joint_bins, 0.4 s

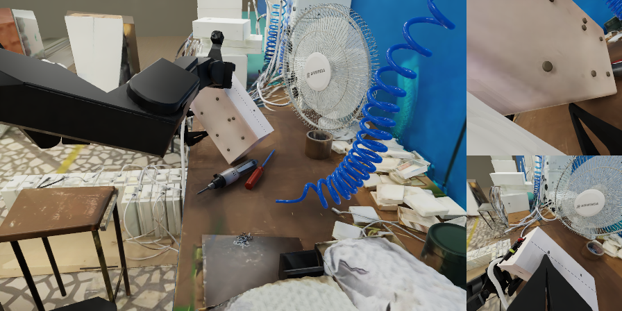R joints -67 3 76 -65 -64 -11 22, 613 159 267, 63 69 -37, 74 -67 0, 0. L joints 18 -17 -10 63 -18 1 23, 581 258 99, 96 -25 13, -12 -78 -61, 83. Camera 277 -739 546, 33 81 -48, 93 -37 0

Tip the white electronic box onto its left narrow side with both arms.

130 118 133 139 129 130 127 0 130 110 135 124 159 88 126 82
